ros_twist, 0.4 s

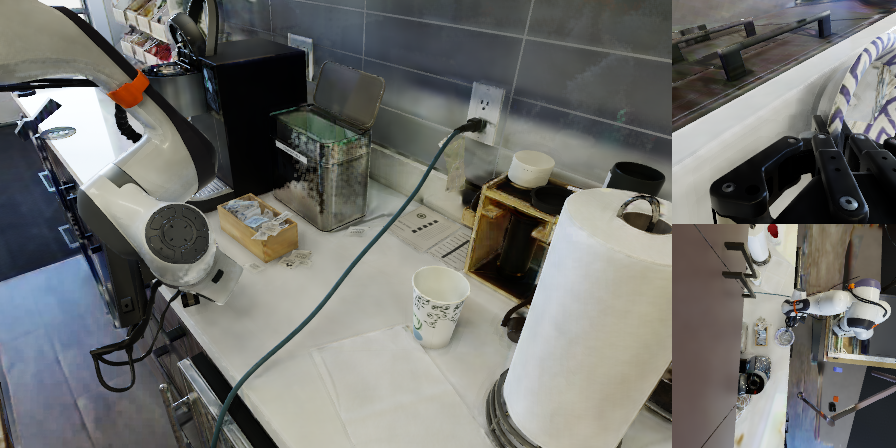R 422 89 27, 15 69 -71, 16 69 70, 13. Camera 255 -579 553, 52 66 -55, 79 -61 1

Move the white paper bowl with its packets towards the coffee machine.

twist: {linear: {x: 0.000, y: 0.001, z: 0.032}, angular: {x: 0.00, y: 0.00, z: 0.00}}
gripper: {position: 0.000}
